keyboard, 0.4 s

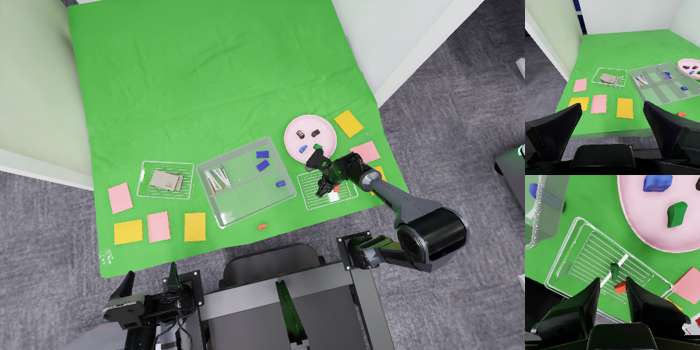R 230 820 166, -1 100 1, 62 0 78, 40. L -283 632 -107, -18 51 84, 98 3 19, 100. Camera 884, 0 97 22, 100 0 0

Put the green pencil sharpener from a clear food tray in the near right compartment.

R> d1
